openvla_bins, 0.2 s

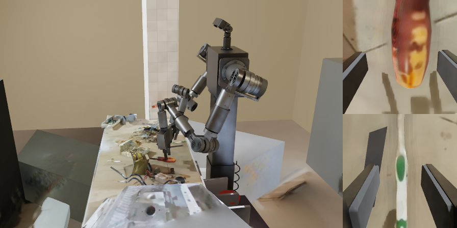R 18 148 2047, -25 95 21, -44 -30 85, 30. L -22 238 1821, 12 95 29, 28 -31 91, 52. Camera 896, 0 -94 -34

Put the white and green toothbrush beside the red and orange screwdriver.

127 143 133 129 128 128 91 126 113 101 128 128 128 166
